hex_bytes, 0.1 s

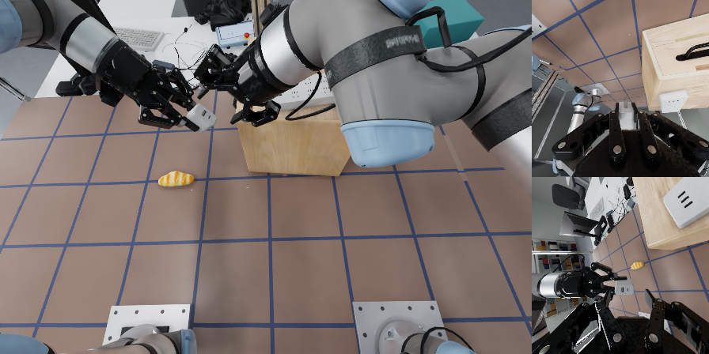R -103 319 297, -67 71 21, 67 70 -23, 70. L -165 370 310, 67 71 -23, 32 0 95, 29. Camera 796, -4 90 43, 100 5 0

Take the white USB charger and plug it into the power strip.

7F67EF845800800800333800800800800800800FFA
